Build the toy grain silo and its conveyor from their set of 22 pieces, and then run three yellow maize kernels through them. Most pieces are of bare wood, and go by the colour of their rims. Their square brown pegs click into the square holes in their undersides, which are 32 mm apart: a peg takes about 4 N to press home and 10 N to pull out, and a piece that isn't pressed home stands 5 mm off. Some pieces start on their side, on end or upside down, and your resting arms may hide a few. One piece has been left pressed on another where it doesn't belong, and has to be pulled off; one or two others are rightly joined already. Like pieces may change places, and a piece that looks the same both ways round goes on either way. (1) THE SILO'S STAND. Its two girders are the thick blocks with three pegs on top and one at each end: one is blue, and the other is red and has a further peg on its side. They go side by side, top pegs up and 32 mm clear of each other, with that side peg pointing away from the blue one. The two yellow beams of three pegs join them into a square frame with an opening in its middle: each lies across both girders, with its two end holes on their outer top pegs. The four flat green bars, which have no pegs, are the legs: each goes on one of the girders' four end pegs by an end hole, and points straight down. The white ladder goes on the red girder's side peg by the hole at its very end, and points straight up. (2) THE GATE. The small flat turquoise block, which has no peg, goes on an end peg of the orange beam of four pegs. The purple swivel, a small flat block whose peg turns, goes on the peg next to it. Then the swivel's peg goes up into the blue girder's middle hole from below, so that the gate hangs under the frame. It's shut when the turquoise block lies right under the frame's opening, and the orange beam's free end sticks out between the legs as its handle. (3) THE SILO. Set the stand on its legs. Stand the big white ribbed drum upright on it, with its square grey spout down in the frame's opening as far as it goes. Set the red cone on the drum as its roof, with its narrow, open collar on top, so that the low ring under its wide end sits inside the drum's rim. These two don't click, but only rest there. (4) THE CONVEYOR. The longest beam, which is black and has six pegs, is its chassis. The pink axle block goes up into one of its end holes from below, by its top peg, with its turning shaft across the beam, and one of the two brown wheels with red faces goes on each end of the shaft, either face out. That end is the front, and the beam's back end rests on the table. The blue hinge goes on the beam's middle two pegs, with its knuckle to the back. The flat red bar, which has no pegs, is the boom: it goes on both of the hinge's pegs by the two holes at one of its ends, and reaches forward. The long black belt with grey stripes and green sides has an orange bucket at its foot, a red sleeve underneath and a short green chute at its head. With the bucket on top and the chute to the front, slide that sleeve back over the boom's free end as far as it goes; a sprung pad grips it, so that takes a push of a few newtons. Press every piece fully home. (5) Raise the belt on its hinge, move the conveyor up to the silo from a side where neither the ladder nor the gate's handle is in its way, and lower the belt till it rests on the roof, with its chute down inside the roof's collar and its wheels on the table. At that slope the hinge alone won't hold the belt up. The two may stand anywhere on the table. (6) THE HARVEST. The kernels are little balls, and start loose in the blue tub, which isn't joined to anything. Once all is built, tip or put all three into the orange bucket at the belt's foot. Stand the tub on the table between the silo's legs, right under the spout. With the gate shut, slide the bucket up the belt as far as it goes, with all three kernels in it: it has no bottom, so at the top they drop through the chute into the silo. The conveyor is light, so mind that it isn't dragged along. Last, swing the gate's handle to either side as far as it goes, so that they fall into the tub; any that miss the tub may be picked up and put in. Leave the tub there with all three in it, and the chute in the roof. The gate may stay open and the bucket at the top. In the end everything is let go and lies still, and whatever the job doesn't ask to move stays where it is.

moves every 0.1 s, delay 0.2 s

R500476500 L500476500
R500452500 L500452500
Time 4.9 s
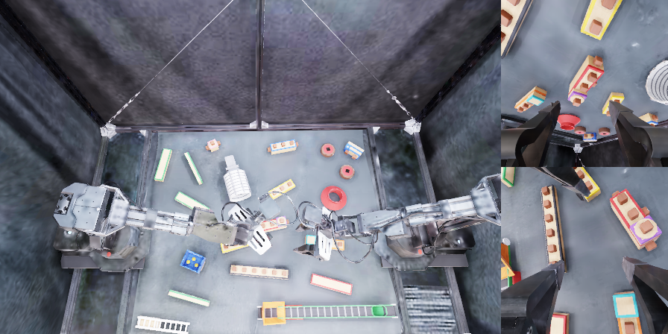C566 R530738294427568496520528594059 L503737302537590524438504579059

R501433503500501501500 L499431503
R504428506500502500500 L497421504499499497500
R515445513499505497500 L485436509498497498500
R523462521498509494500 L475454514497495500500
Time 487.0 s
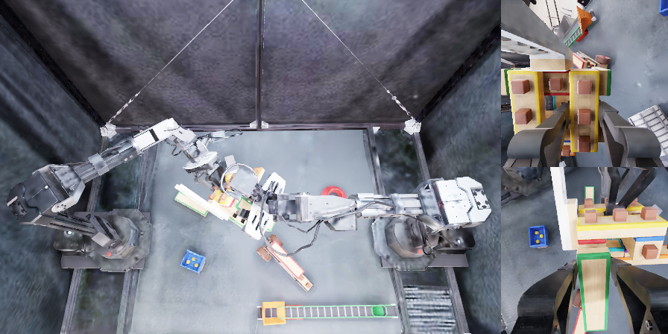C566 R491688307440576526544504590030 L476702320557560444442578524031

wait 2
R500499500
R499500500500500501490
R498500500
R498502501
R498502501
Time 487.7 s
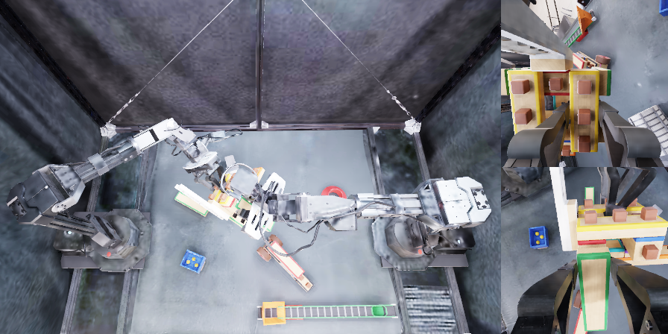C566 R491688307440576526544504590030 L476702320557560444442578524031

R498502501
R498503502
R498503502
R498504502
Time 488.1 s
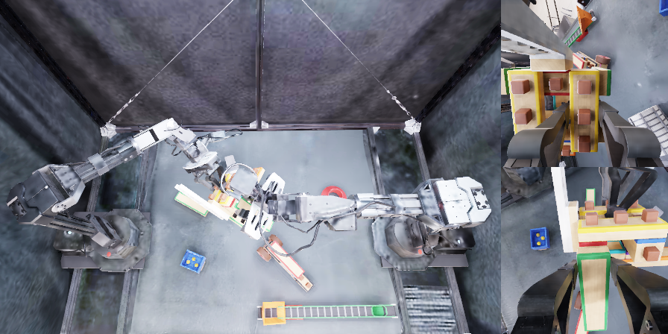C566 R491688307439575526544505590030 L476702320557560444442578524031

R499504501
R499505501
R499505501
R499504500
R499503501
R499503501
R500503501
L501498500
L501498500
R500502500 L501498500
R501502501 L501498501
R502502500 L501498500
R503503500
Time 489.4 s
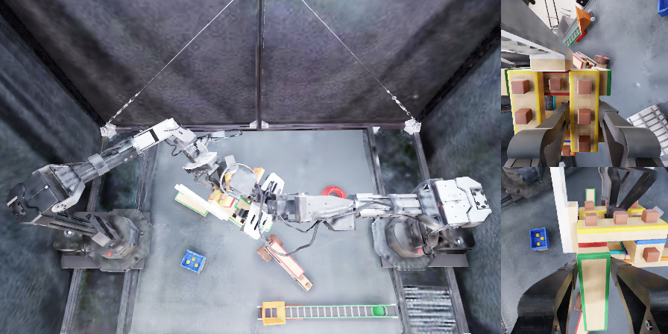C566 R490688308439575526544505590030 L476703320557560444442578524031

R503503500 L502498499
R504502500 L501498500
R503501500 L501498500
R503500500
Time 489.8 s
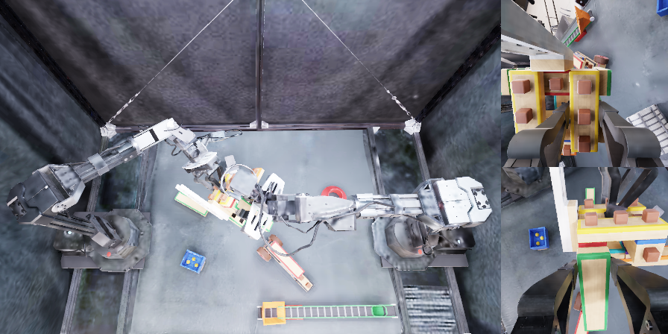C566 R491689308439575526544505590030 L476702320557560444442578524031

R503500499
R503500499
R503498500
R503499499
R502499499
R502499500
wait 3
R499499499500500502490
R496500500500500504490
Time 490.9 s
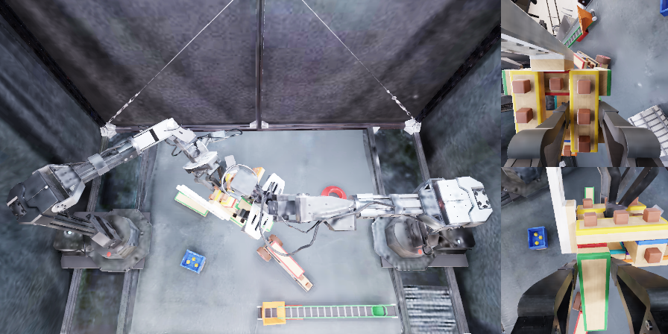C566 R491690308440575526544504590030 L476702320558559444442578524031

R495502501501500503490
R495503502
R495504502
R494506502
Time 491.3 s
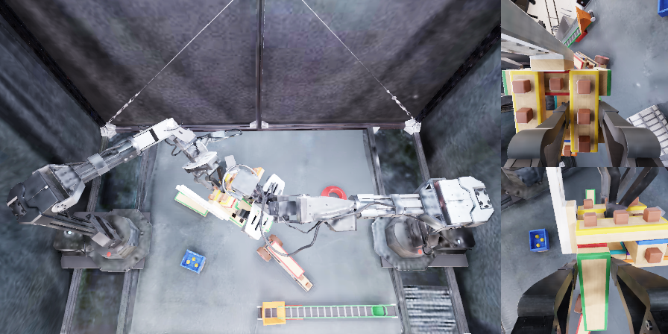C566 R491690308438574526544506589030 L476702320557560444442578524031

R493508504
R493509504 L502500499
R493512506 L502500499
R493512506
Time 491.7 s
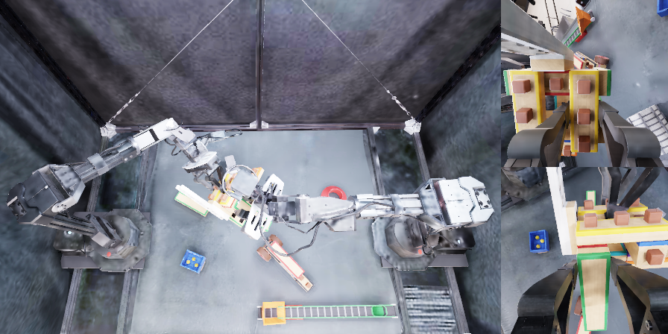C566 R490691308437573526544506590030 L476702320557560444442578524031

R500500500
R500500500 L502498499
L502498498
R497501500
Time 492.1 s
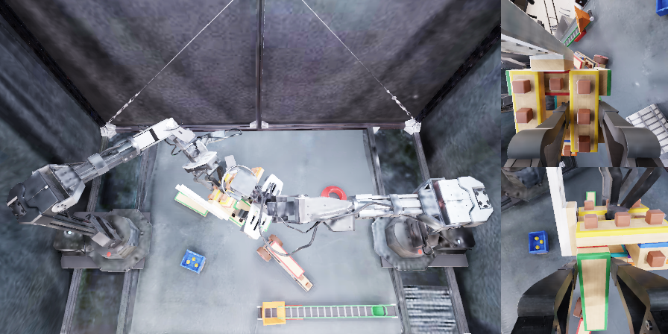C566 R489692308437573526544505590030 L475703320557560444442578525031

R497501500
R497502500500500501526
R497501499500500501526
R497500500500500501522
R497494500500499502505 L498503503
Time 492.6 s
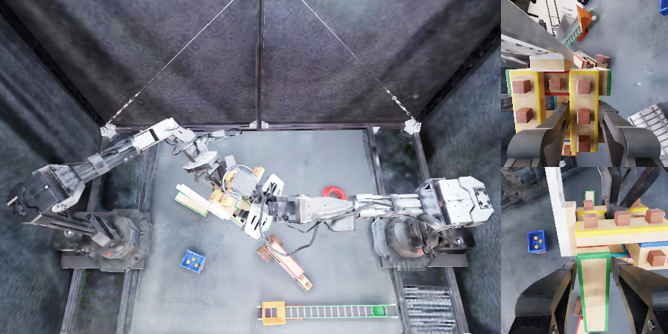C566 R490692309438574527544505590042 L476702319558559444443579523031

R505484495 L497503504
R514474491 L497502504
R520464488 L498502503
R522459484500498503500 L499502502
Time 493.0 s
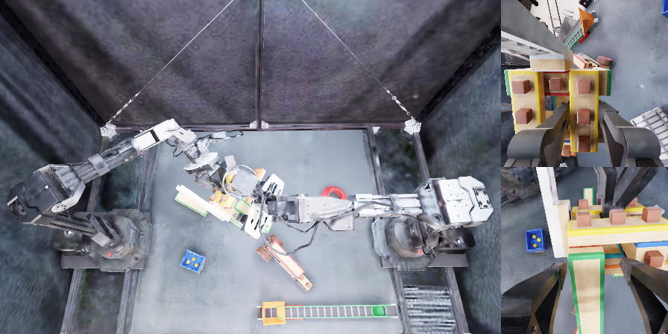C566 R491692309439575527545505589055 L476702319557559443443579524031

R514463500501498503500 L488493499
R507468519501498503500 L477486496
R502473533 L469481493
R493487536501500503500 L465481490
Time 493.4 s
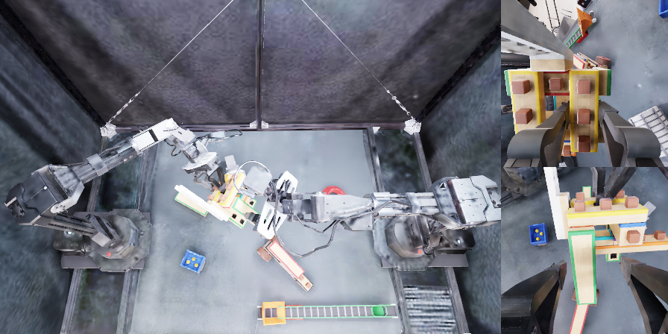C566 R498683308439575526544505589055 L475700319557560444443578525031

R484500530501500505500 L464482490
R480509521502499505500 L467484490
R477518512503499505500 L469485491
R476528507503499504500 L469486491
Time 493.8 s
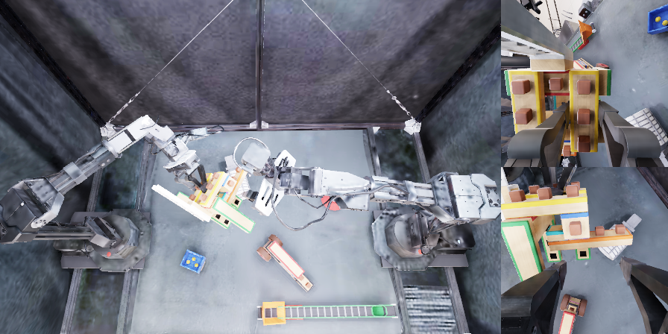C566 R495681320437573528545505589055 L463692316558560444443578525031

R474534503503499503500 L469485491
R482521501502499503500 L479492494
R482522501502499503500 L479492494
R479525501503499504500 L476490493
